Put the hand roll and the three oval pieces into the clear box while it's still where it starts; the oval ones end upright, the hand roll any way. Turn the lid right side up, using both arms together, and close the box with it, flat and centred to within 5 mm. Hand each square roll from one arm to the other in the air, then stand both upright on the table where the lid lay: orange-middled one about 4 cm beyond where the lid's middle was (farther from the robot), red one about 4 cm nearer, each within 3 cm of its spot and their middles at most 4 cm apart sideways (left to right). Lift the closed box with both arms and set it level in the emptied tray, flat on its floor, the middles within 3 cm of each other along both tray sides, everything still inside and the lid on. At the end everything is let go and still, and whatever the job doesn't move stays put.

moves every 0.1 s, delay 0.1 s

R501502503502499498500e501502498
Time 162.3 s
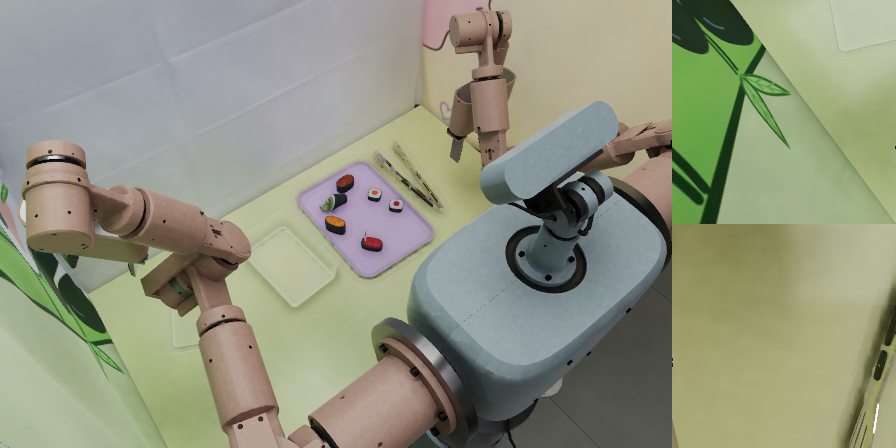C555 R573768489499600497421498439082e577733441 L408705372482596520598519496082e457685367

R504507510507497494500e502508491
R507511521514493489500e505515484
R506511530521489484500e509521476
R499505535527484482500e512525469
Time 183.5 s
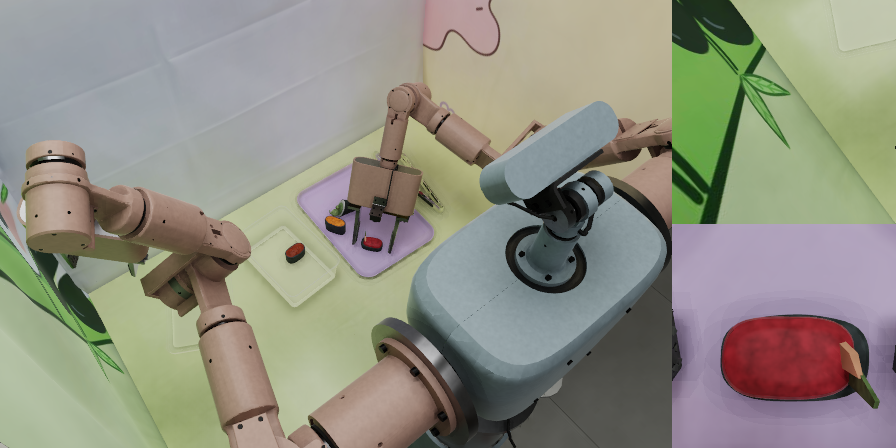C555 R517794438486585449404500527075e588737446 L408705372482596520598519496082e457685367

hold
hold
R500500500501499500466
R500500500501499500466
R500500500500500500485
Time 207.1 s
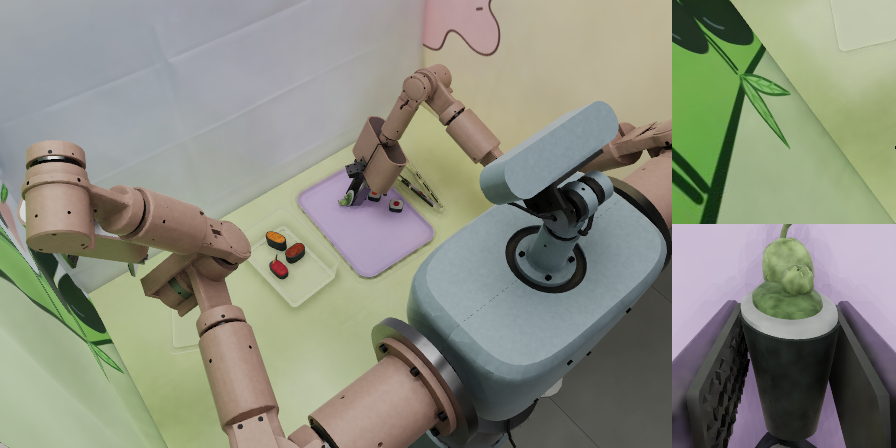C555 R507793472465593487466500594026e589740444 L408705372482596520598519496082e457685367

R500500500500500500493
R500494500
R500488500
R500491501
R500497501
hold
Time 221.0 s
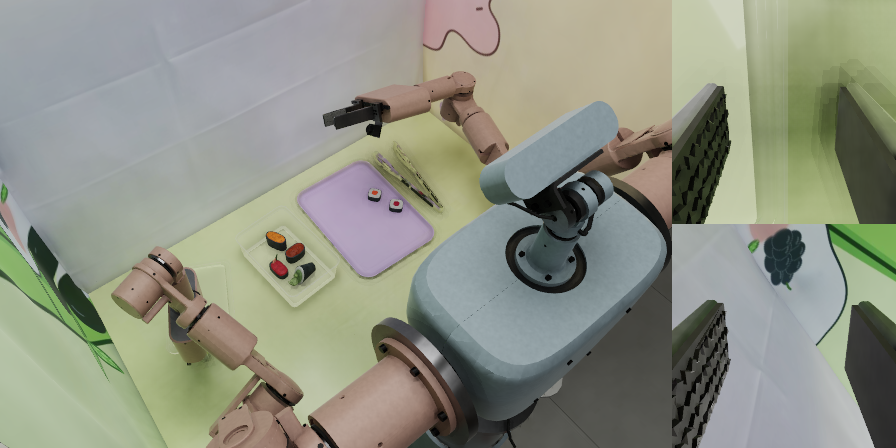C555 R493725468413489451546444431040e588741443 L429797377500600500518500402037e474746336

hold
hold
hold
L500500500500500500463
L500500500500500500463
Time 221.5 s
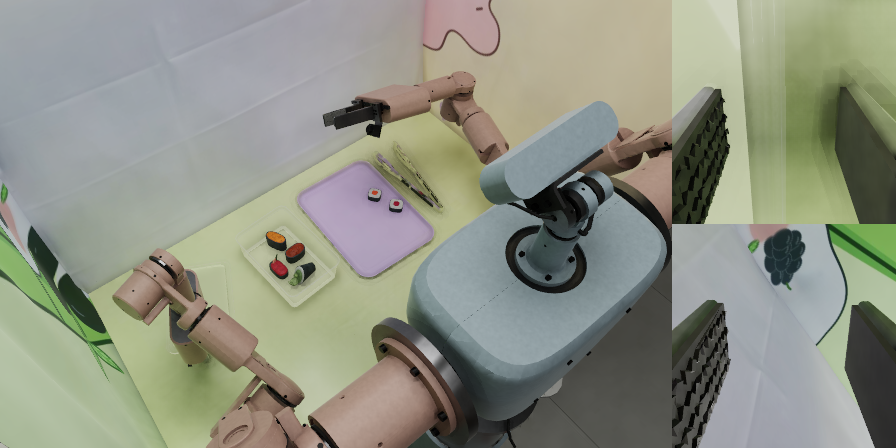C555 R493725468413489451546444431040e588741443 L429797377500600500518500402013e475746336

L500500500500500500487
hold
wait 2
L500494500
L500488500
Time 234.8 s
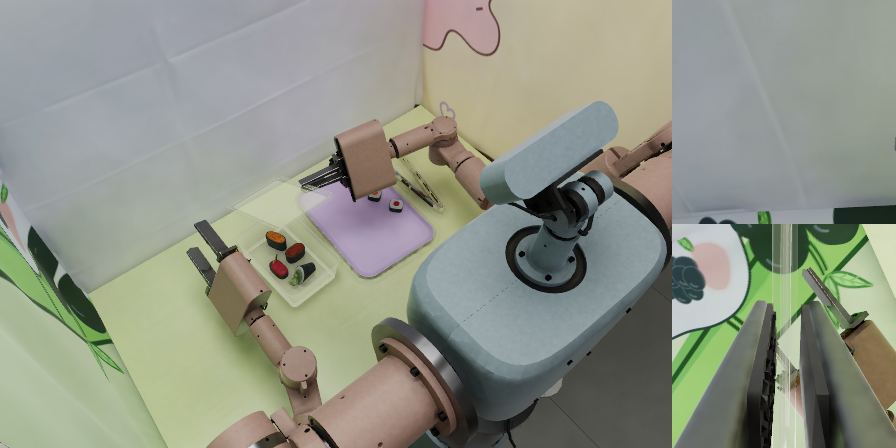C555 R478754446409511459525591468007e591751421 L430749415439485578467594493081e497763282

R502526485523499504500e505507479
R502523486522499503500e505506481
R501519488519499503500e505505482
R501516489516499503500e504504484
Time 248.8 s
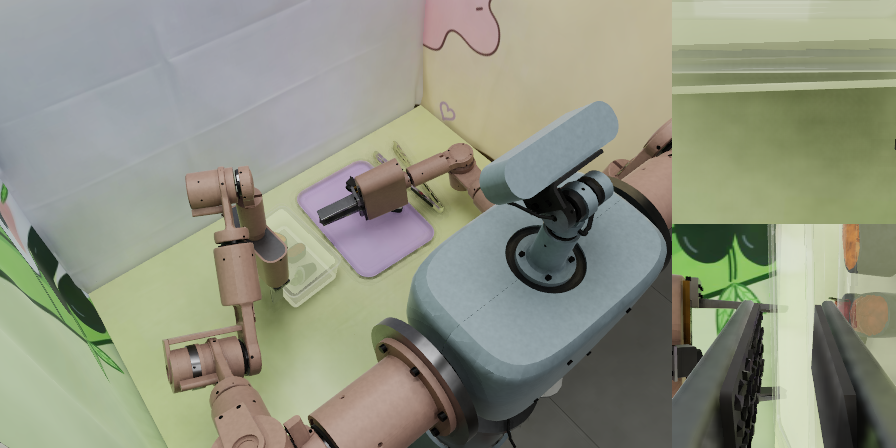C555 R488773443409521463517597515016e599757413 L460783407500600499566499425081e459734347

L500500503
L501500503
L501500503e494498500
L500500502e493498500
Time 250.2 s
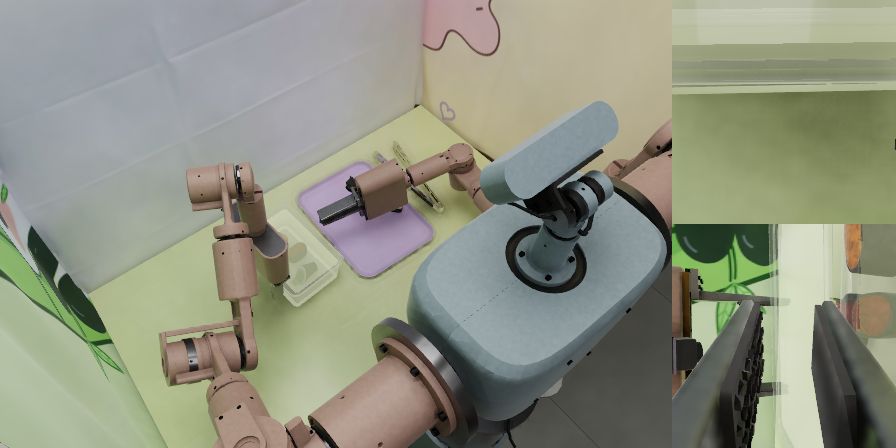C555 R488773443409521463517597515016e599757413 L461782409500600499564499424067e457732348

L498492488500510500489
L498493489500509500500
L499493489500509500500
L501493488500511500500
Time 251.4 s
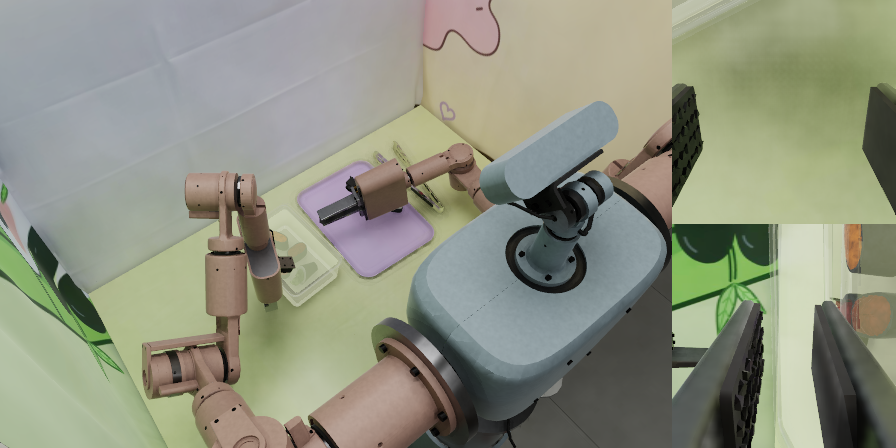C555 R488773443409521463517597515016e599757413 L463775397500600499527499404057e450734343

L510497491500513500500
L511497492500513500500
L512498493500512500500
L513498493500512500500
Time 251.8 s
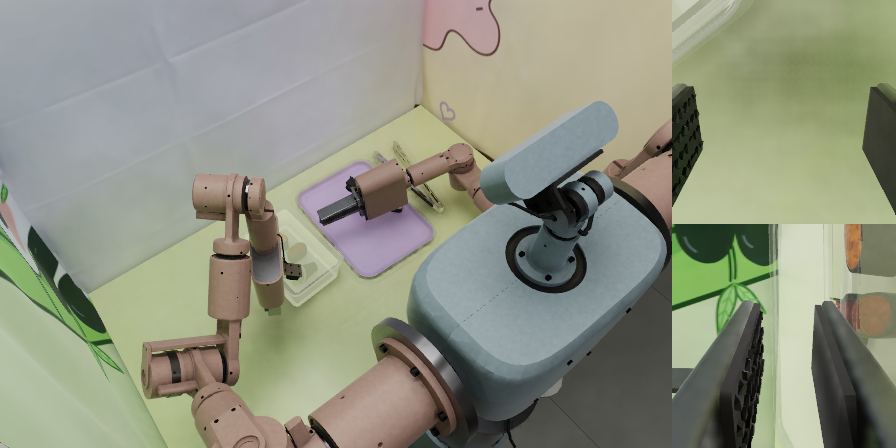C555 R488773443409521463517597515016e599757413 L467774394500600500509500400057e450735343

L508499496500508500500
L508500497500508500500e494497500
L512500496500511500500e494497501
L513500496500512501500
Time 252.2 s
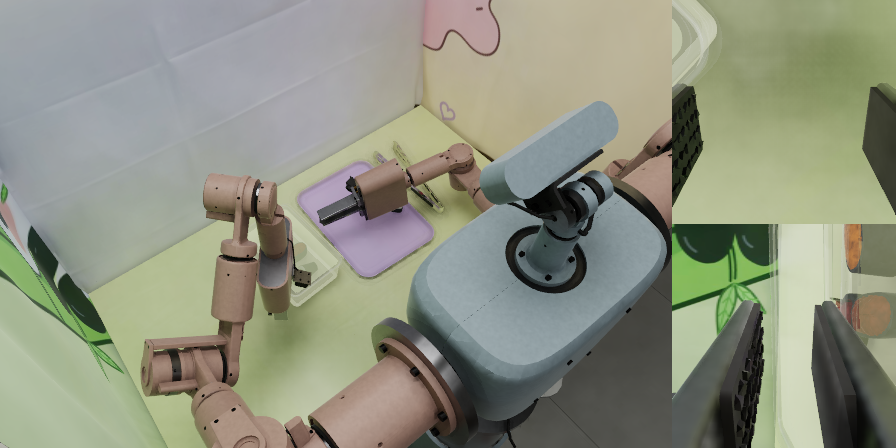C555 R488773443409521463517597515016e599757413 L472774391500600499494499400057e450735343

L508500498500507500500
L509501500500508500500
L512502500500511500500
L515502500500512500500
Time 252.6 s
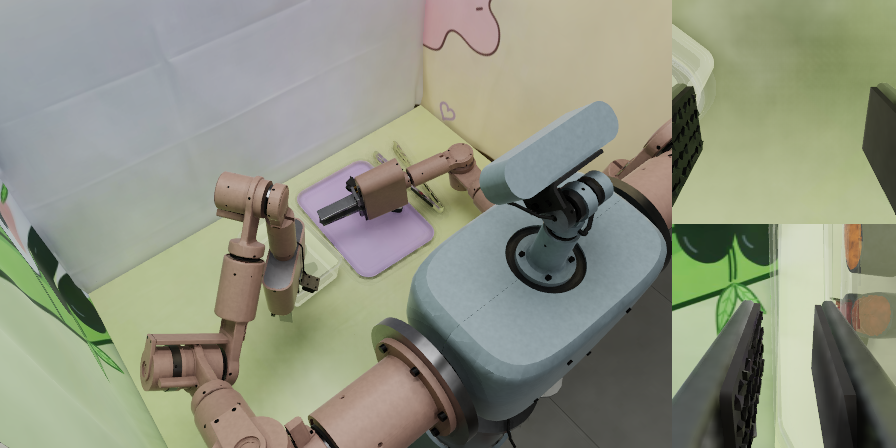C555 R488773443409521463517597515016e599757413 L476775391500600499480499402057e450734344

L510501500500508500500e496495502
L509501501500508500500e494494503
L511502503500511500500
L513503503500511500500
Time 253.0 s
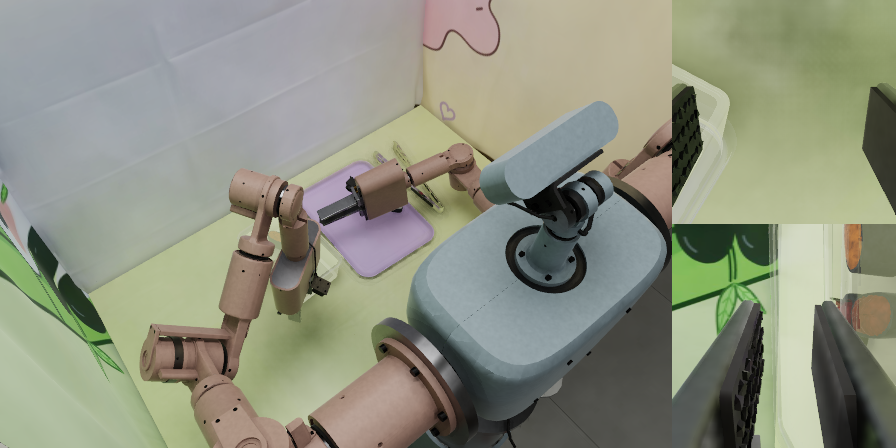C555 R488773443409521463517597515016e599757413 L481775392500600499466499406057e450733345

L510502502500508500500
L509503504500508500500
L511504506500510500500
L512505507500511500500
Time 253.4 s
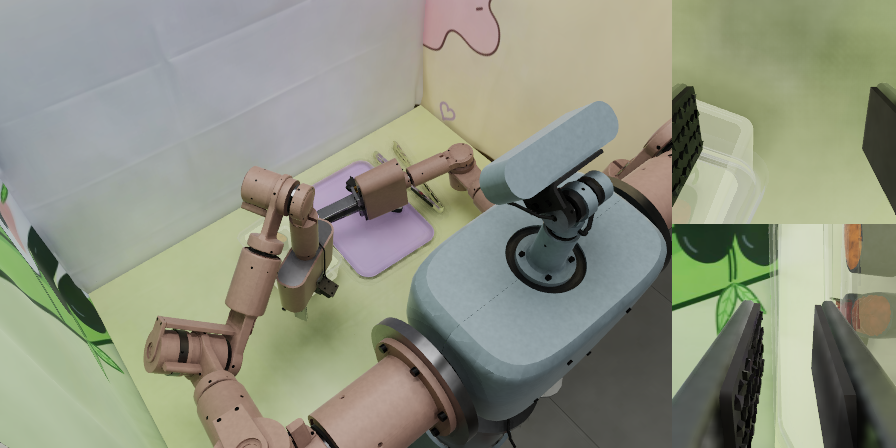C555 R488773443409521463517597515016e599757413 L485777393500600499454499411057e451732347

L510504505500508500500e498494505
L509504506500508500500e498493505
L508505509500510500500
L509505509500509500500
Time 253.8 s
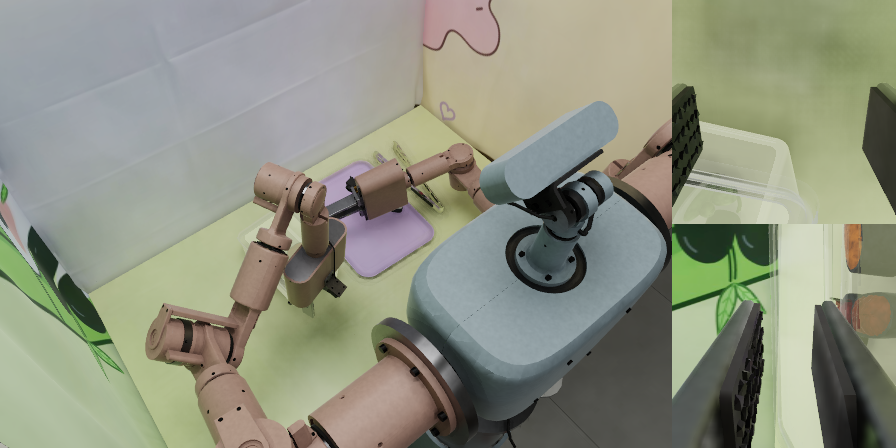C555 R488773443409521463517597515016e599757413 L489779396500600499442499419057e452730349

L508505508500508500500
L505503505500505500500
L504503506500504500500
L504503507500506500500
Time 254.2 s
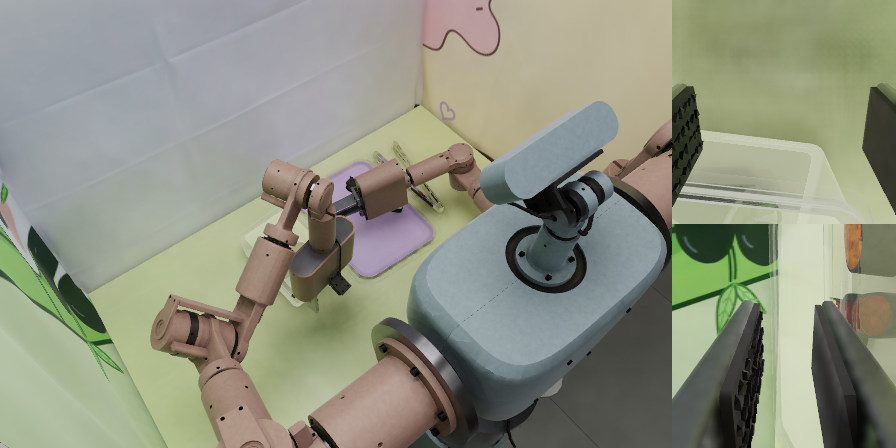C555 R488773443409521463517597515016e599757413 L491780399500600499435499424057e453728351

L504503507500506500500
L503503507500505500500
L503504506500504500500
L503503506500503500500
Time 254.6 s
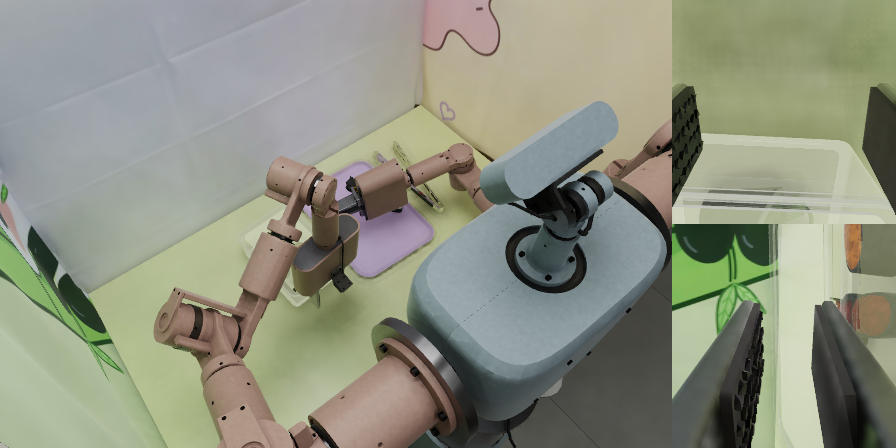C555 R488773443409521463517597515016e599757413 L493782402500600499429500429057e454727352

L503502505500503500500
L503502504500504500500
L502502504500503500500
L500501504
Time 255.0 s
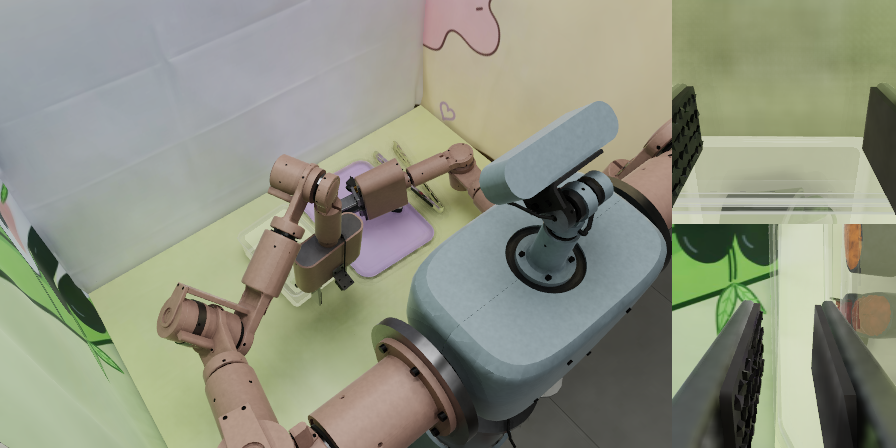C555 R488773443409521463517597515016e599757413 L494783404500600499426500433057e455726353

L498500503
L498500503
L498501502
L498501502
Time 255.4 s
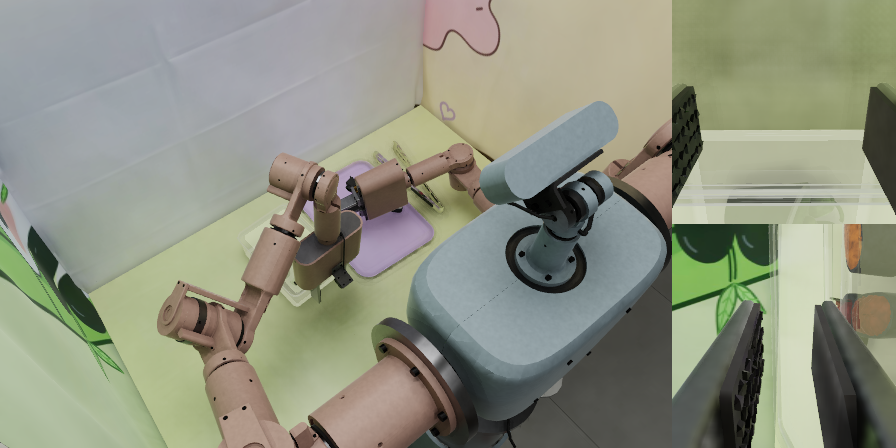C555 R488773443409521463517597515016e599757413 L493783405500600499426500433057e455726353

L498500502
L498500502
L498500502
L499500502
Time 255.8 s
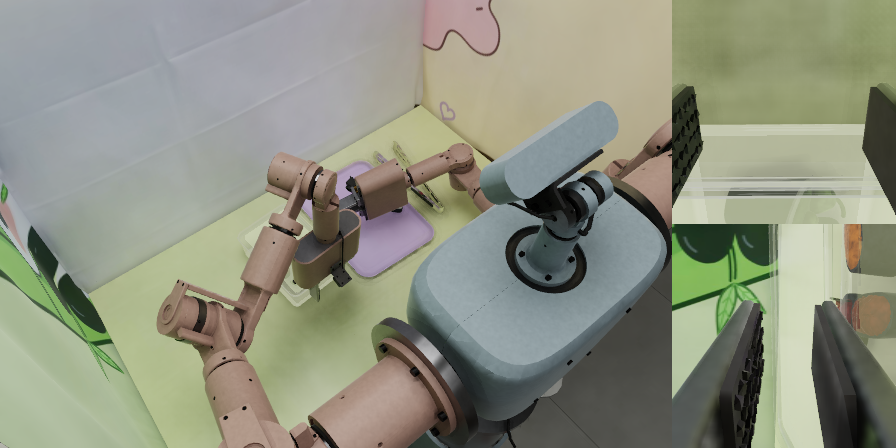C555 R488773443409521463517597515016e599757413 L492783406500600499426500433057e455725354

L498500502
L498500502
L498500502
L499500502
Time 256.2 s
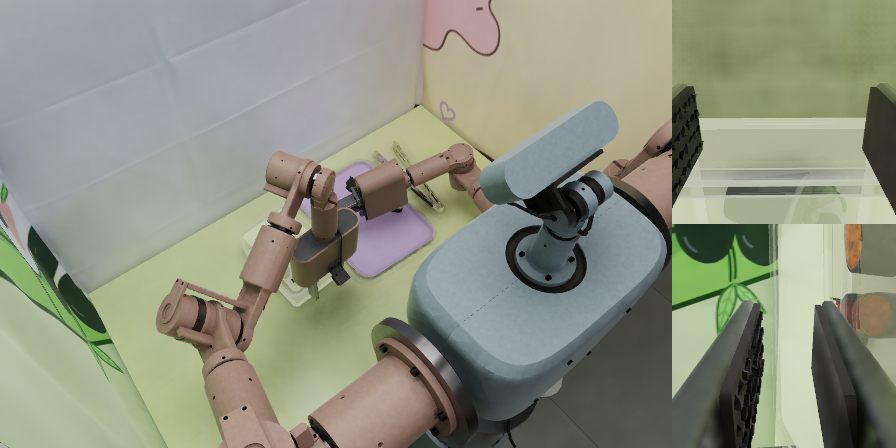C555 R488773443409521463517597515016e599757413 L492783407500600499426500433057e455725354

L499501502
L498501501
hold
hold
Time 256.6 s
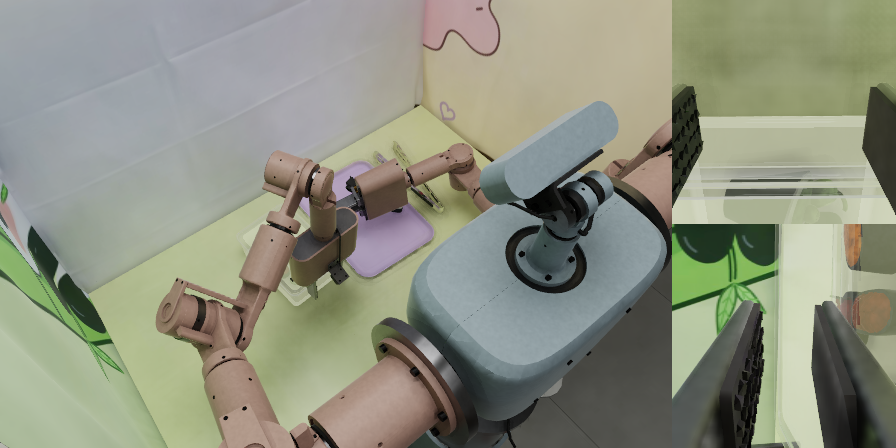C555 R488773443409521463517597515016e599757413 L491783407500600499426500433057e455724354

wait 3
L503491498e500497502
L508476492e499491506
L508473491e499489506
L504485496e499494504
L501496499
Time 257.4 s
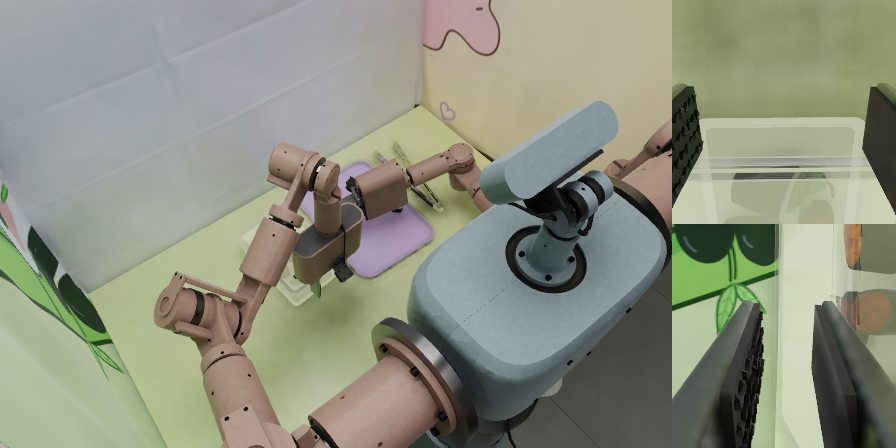C555 R488773443409521463517597515016e599757413 L493776404500600499426499433057e454722356

hold
hold
hold
R500499500500500500530
R500498500500500500530
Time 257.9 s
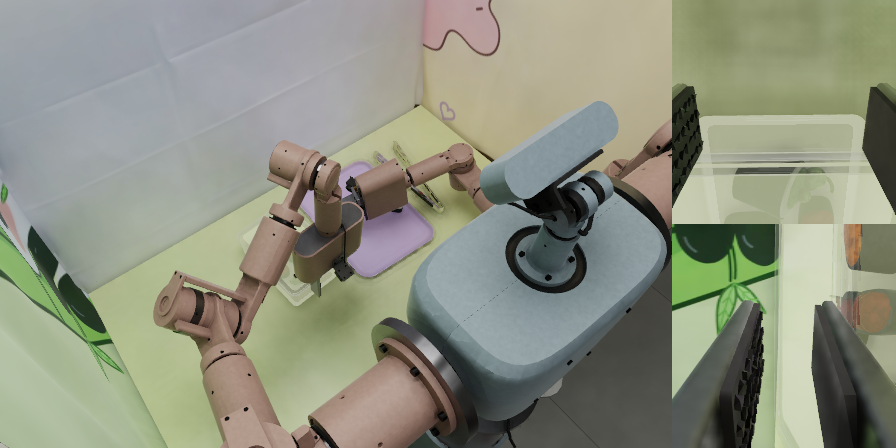C555 R488773443409521463517597515035e599757413 L493776404500600499426499433057e454722356

R500499500500500500511
hold
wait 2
R498496498504496499500e498498509
R495489494513486496500e493490533
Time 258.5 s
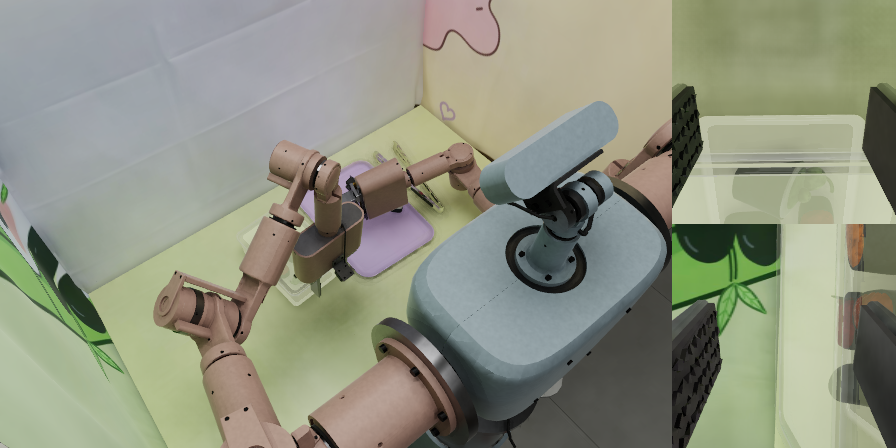C555 R488773442410523462517597517046e598755418 L493776404500600499426499433057e454722356

R498485497524477491500e489480558
R506488509531475487500e489470570
R514494523531479486500e492467565
R514497523522487490500e496474544
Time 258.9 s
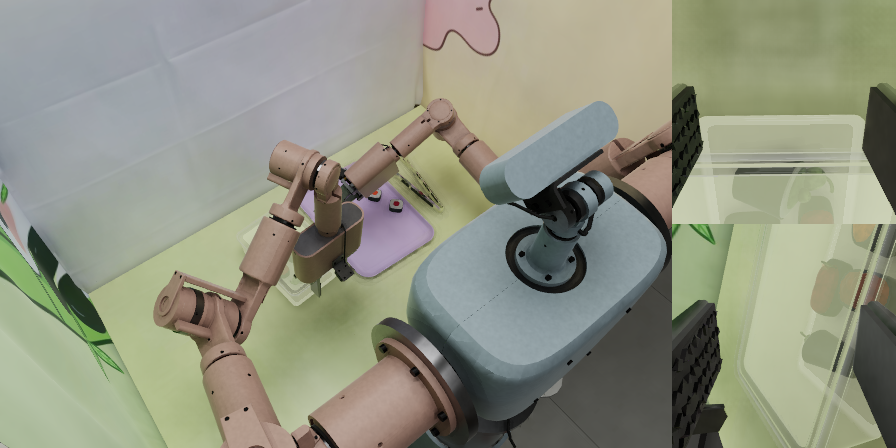C555 R490769443431553450519580557046e595748435 L493776404500600499426499433057e454722356

R507497514510495496500e499488519
R502499504
hold
hold
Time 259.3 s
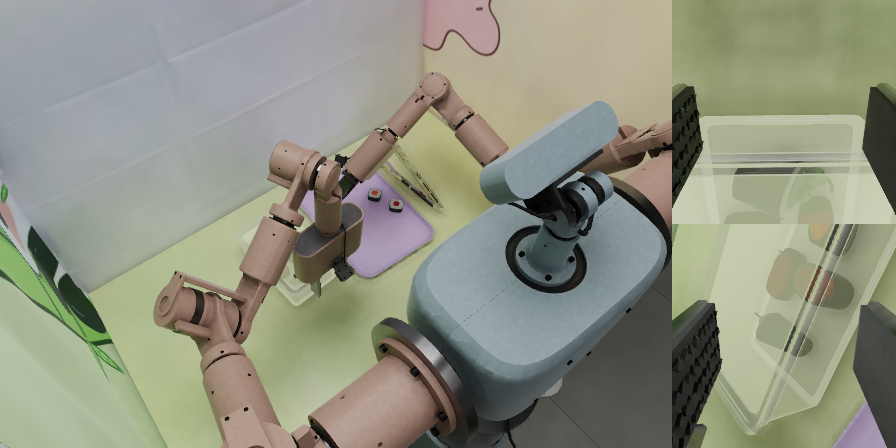C555 R491768447435559452519574565046e593743444 L493776404500600499426499433057e454722356

hold
R500503497500499498500e498498501
R502510491503494494500e493492505
R507518485508488489500e487484511
R513525484512484483500e481475515
R523530492516481478500e477468518
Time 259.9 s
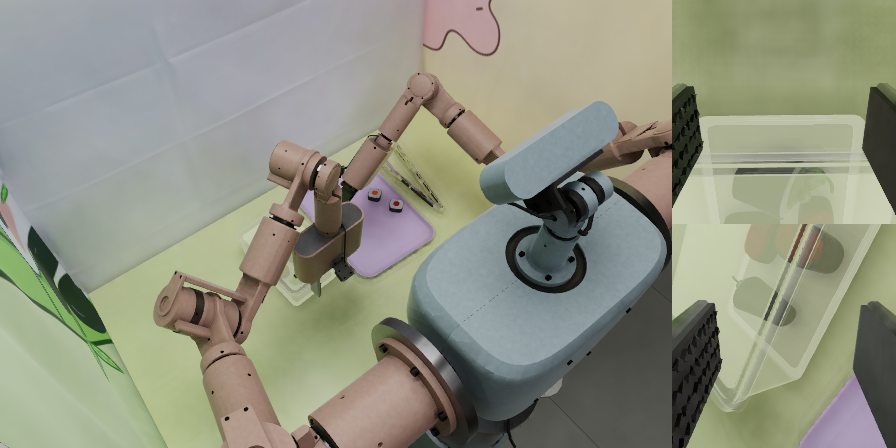C555 R495776441453573450521564574046e589737447 L493776404500600499426499433057e454722356

R535530507520481475500e476462520
R545526525523483473500e478459519
R550517543525485472500e479457518
R551505555524489473500e481458515
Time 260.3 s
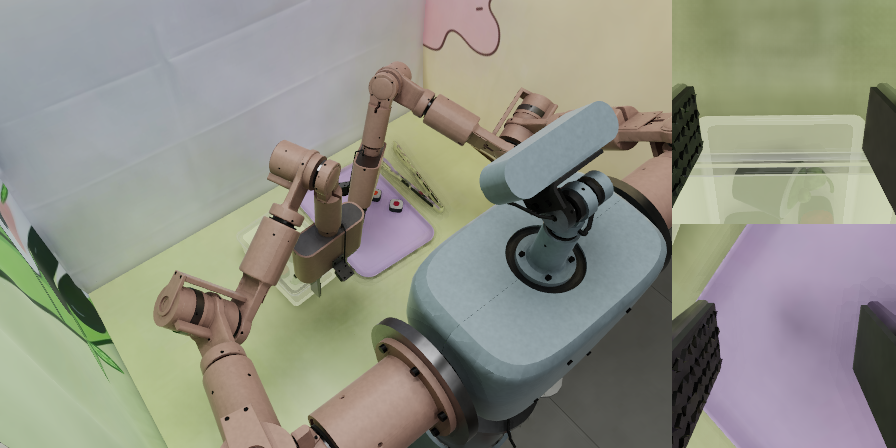C555 R513788449498595470518530594046e581723454 L493776404500600499426499433057e454722356

R546493557522493477500e485463512
R537488549518496482500e490471509
R522490532511498489500e494481505
R508494513505499496500e498492502
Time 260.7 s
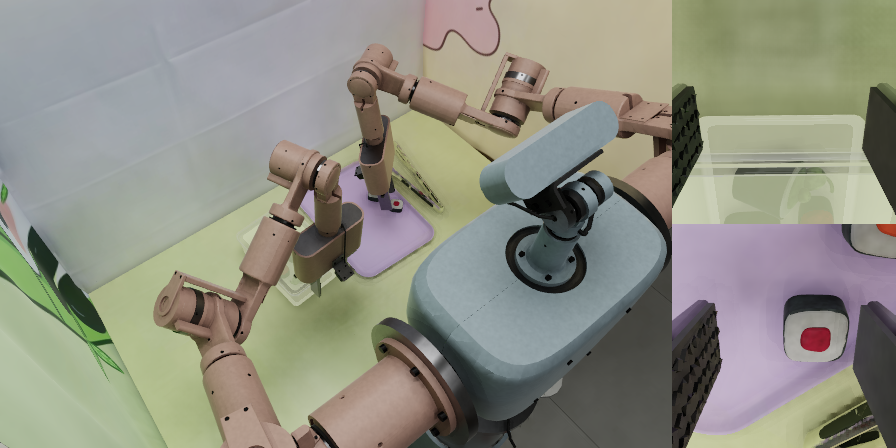C555 R528785469525597495515501599046e577711458 L493776404500600499426499433057e454722356

R501498503
hold
hold
hold
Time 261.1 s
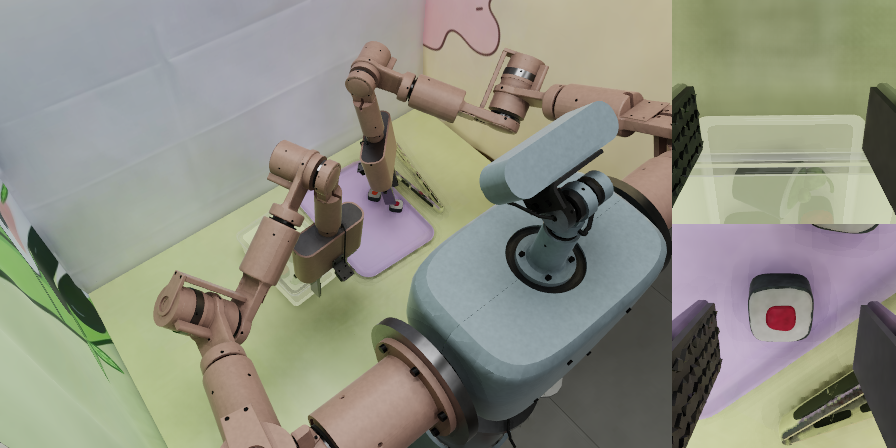C555 R529785469525597497515500599046e576710458 L493776404500600499426499433057e454722356

R499511499500499500500e500504498
R498530497500496500500e499510492
R499534496499496500500e499512491
R501519497e500507495
R501505499
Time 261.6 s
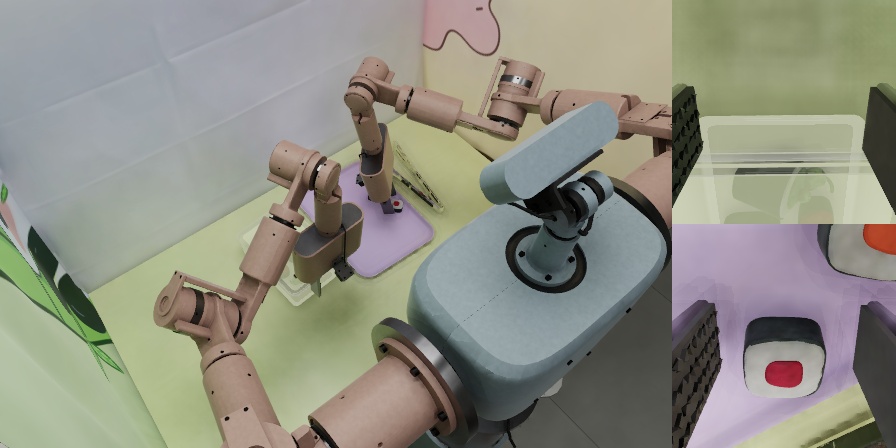C555 R529795469526597497511500599046e576713456 L493776404500600499426499433057e454722356

hold
hold
hold
R499500500500500500477
R500500500500500500477
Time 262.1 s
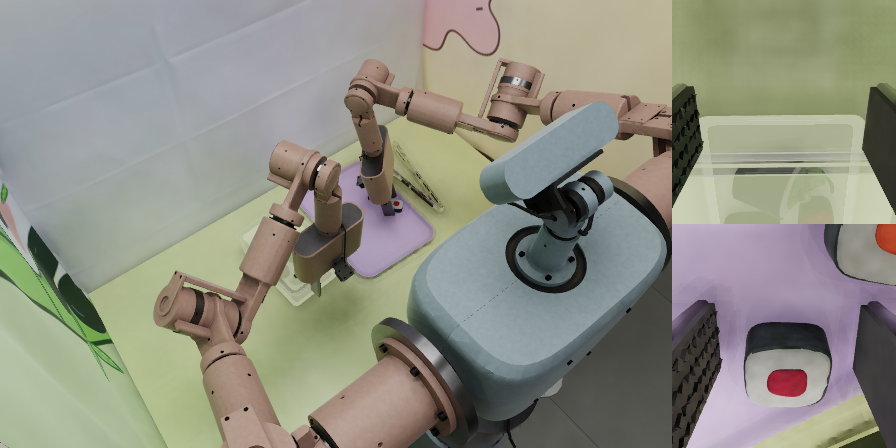C555 R529795469526597497511500599034e576713456 L493776404500600499426499433057e454722356

R500500499500500500489
R500500500500500500494
R500500500500500500494
R500500500500500500494
R500494500500500500504
R500488500
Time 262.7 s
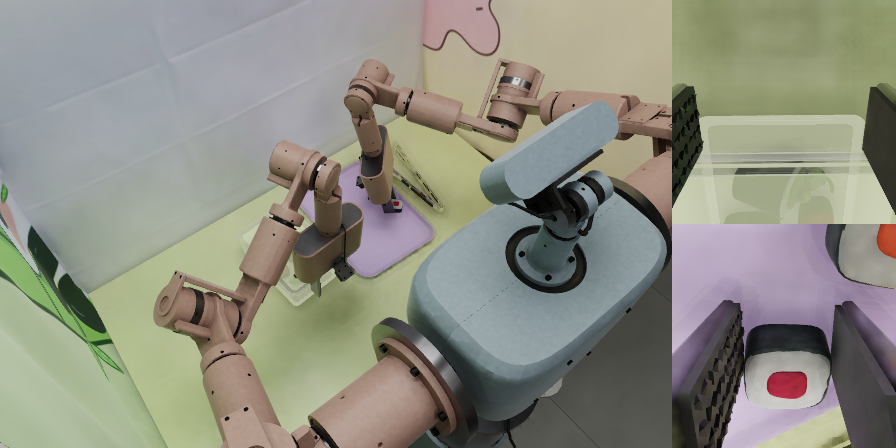C555 R528794468526597497510500599029e576713456 L493776404500600499426499433057e454722356

R500491500
R500497501
hold
hold
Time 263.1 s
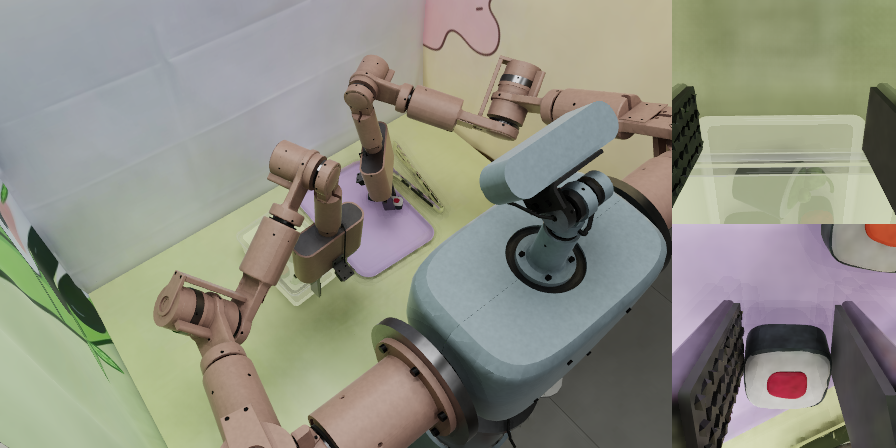C555 R528792469525597497510500599029e576712457 L493776404500600499426499433057e454722356

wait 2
R499500499e500501500
R498498499501502500500e500500500
R495495498502505501500e499499500
R493492497503507502500e499499500
R491489496503509502500e498498499
R489487495503511502500e496496498
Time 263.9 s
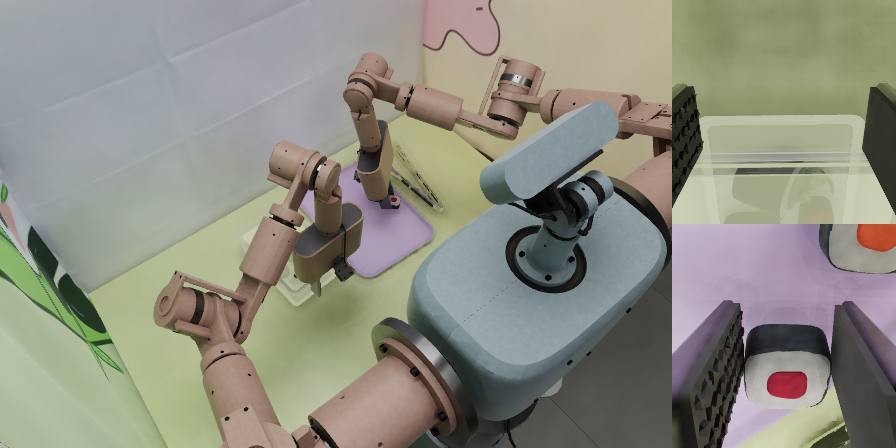C555 R526789468523597498521497598029e575712456 L493776404500600499426499433057e454722356

R487485493504513503500e495495498
R486482493504515503500e495495498
R485480492504516503500e494495497
R484479491505517504500e494494497
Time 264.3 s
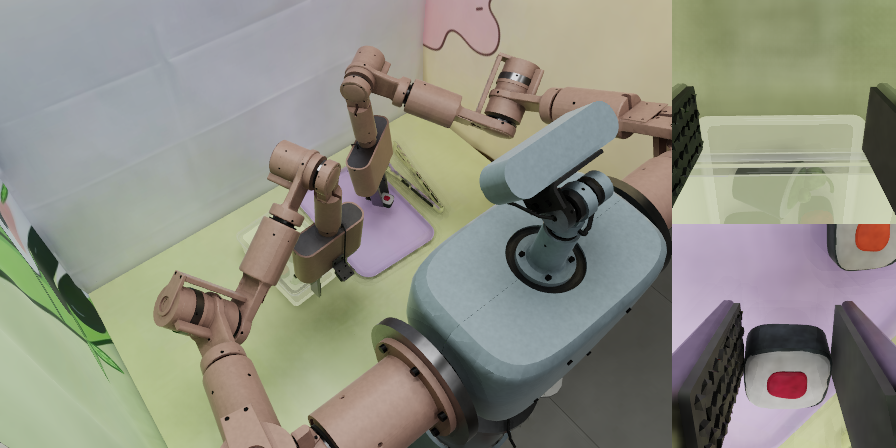C555 R521782465519598499543493590029e573710456 L493776404500600499426499433057e454722356

R484478491505518504500e495494498
R484477491505519505500e494494498
R484476490504520505500e494494497
R485475490504521505500e494493497
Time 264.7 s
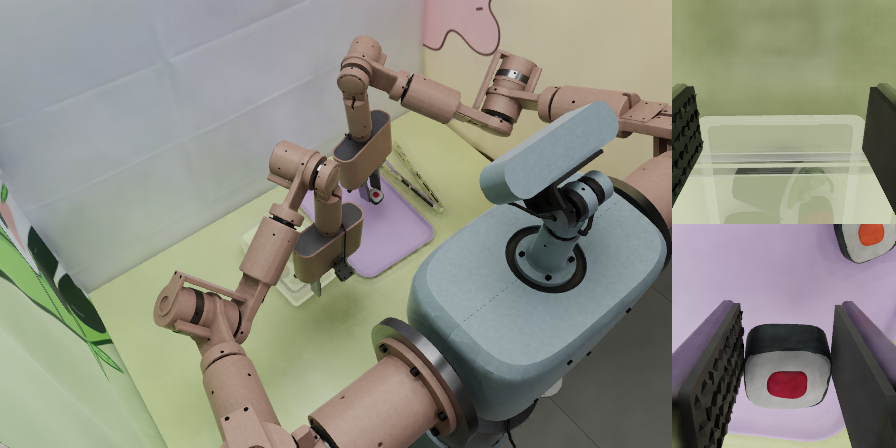C555 R514773461513599501568490573029e571707455 L493776404500600499426499433057e454722356

R485474489504521505500e494492497
R486474489503521505500e494493497
R487474489503521506500e494493496
R488475489503521506500e494494497
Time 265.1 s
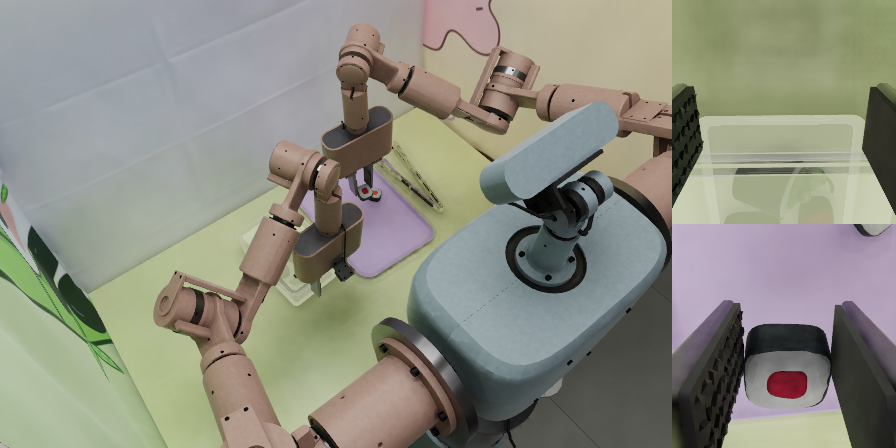C555 R509762457506600503589493545029e569704454 L493776404500600499426499433057e454722356

R489476489502520505500e494493496
R489476489502519505500e494492496
R490477490502519505500e494493497
R492478490501518505500e495494497
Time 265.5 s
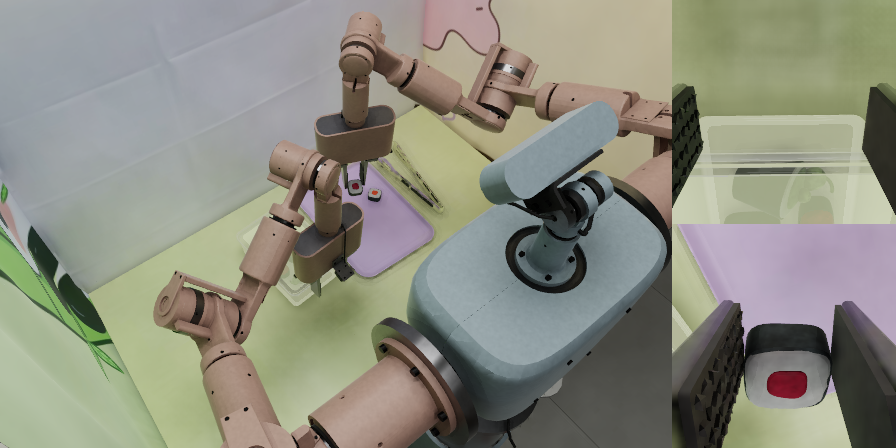C555 R505753453500600506599499516029e567702452 L493776404500600499426499433057e454722356

R493480491501517505500e496495497
R494482492501516505500e496495497
R495484492500514504500e497495498
R496485493500512504500e497495498
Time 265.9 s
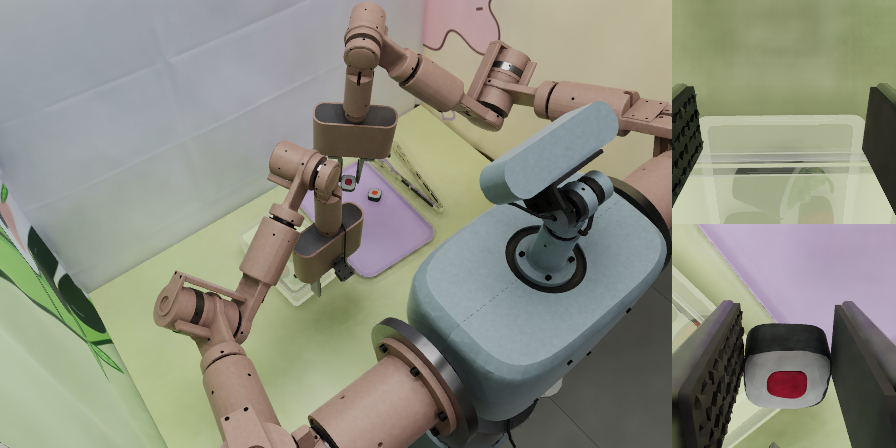C555 R502745450495600507599506491029e565700451 L493776404500600499426499433057e454722356

R496487494500510503500e497496498
R497491496500508502500e497497498
R498493497500505502500e498498498
R499496498500503501500e499500499
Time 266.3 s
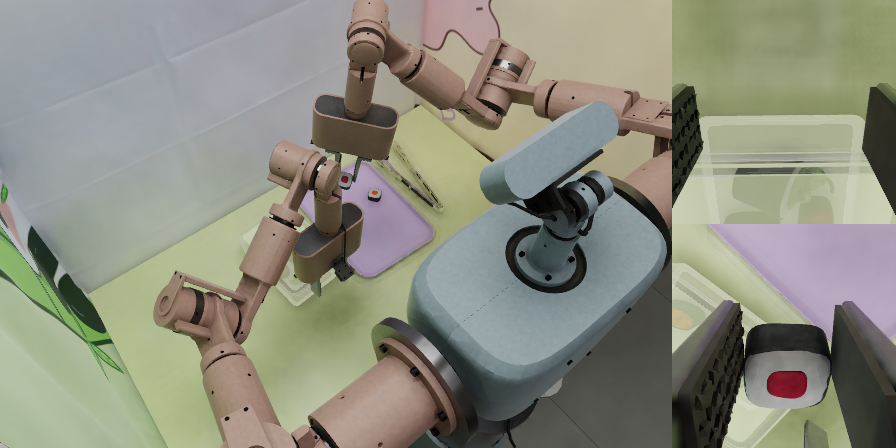C555 R501741448492599508597510480029e564698451 L493776404500600499426499433057e454722356

R500499499e499500499
R500500499
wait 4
L500499502501502500500e500500500
L501495507503506500500e499499500
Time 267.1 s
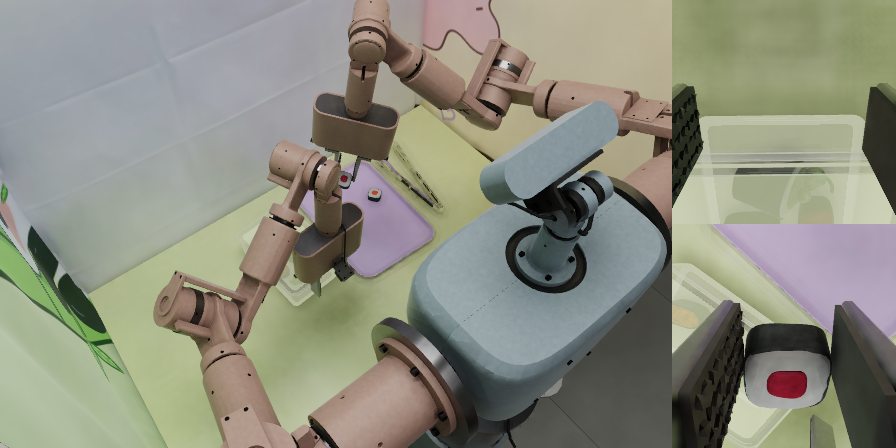C555 R501740447492599508597510478029e564698450 L493775404500600499425499434057e454722356

L502489513507511500500e499498501
L503483519510515500500e498497501
L503479523512519501500e498495502
L503474527514522503500e498494503
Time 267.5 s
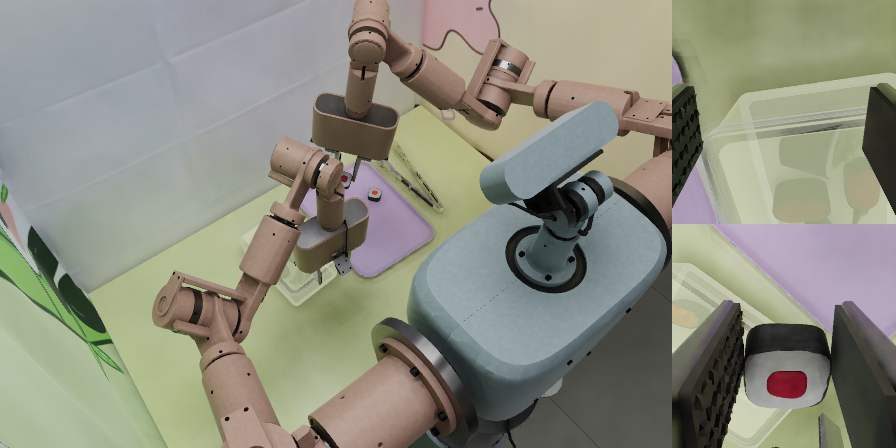C555 R501740447491599508597510478029e564698450 L495769411501599512412506453057e454720356

L504469529515523504500e498493503
L504465529516524505500e498493503
L504463528517524506500e497494502
L503462527516522507500e497494502
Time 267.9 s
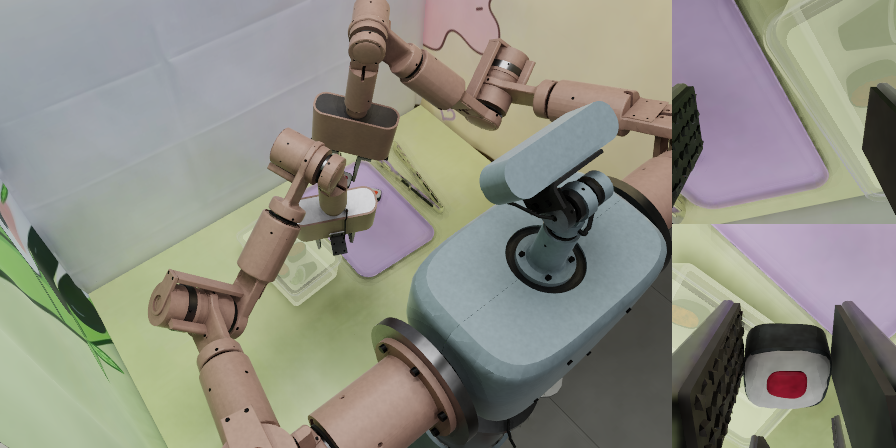C555 R501740447492599508597510478029e564698450 L497756423502594534401506490057e453718358

L503463524515521508500e498493503
L503465520514518508500e498494502
L502470515512514507500e498496501
L501477511509510505500e498497501
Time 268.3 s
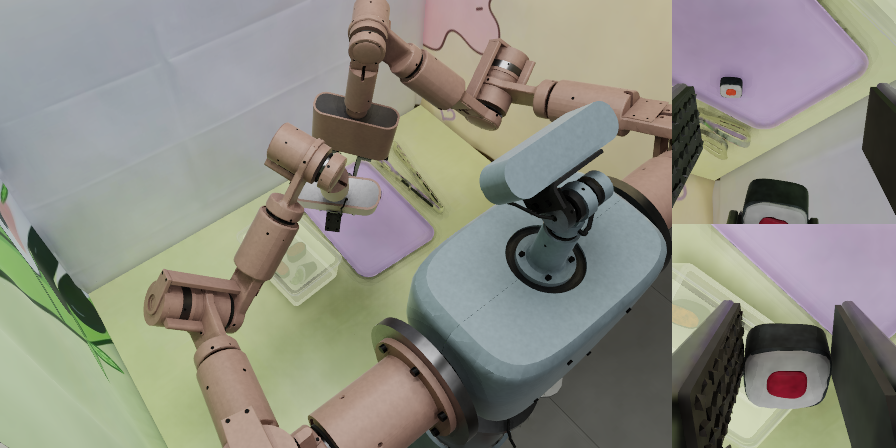C555 R501740447492599508597510478029e564698450 L498742432503586551402494518057e452716358

L500486507505506503500e498498500
L500495503502502501500e499499500
hold
hold
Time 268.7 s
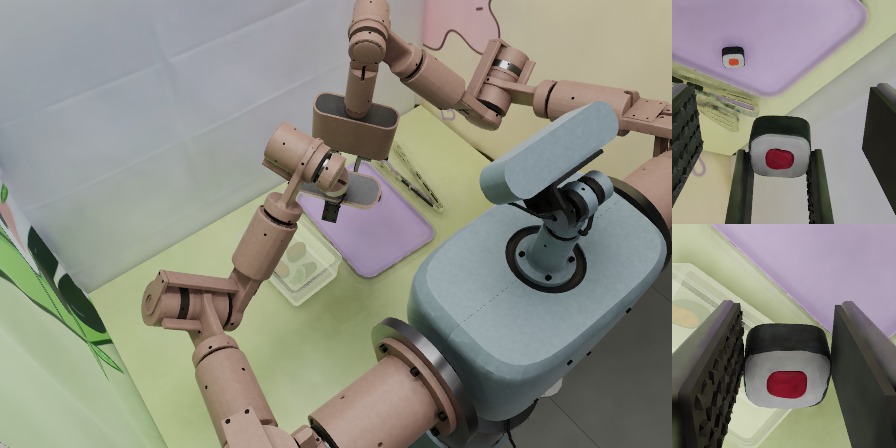C555 R501740447491599508597510478029e564698450 L498738433504584554403490522057e452715359

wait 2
L502504507e502501501
L505512520e506502502
L505515522e508502502
L503509512e504502501
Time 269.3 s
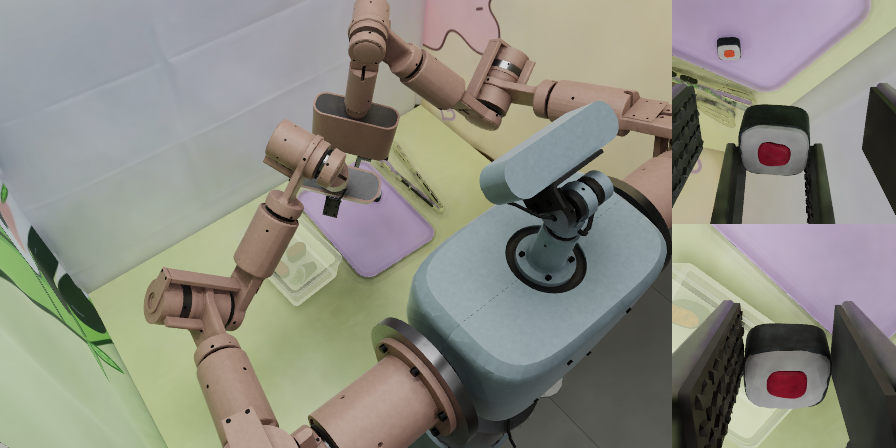C555 R501740447491599508597510478029e564698450 L499741440504583555403491522057e453715359

L501503502
hold
hold
hold
L499500500500500500466
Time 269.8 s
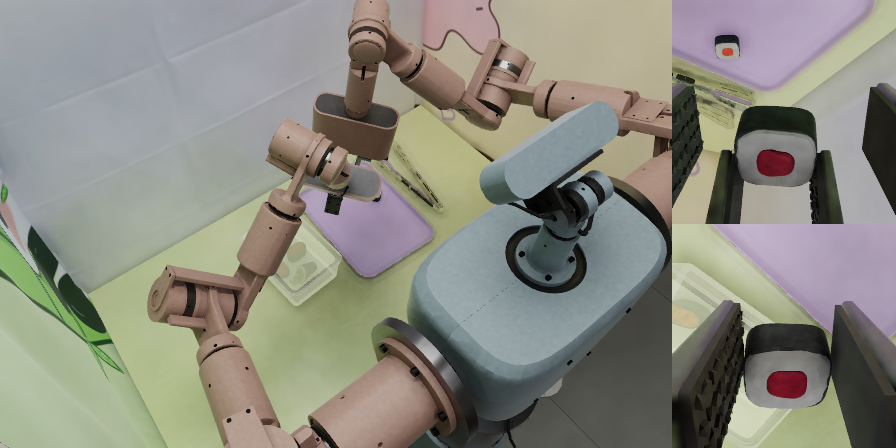C555 R501740447491599508597510478029e564698450 L499742440504583555403491522057e454715359

L500500500500500500466
L500500500500500500485
L500500500500500500494
L499500500500500500494
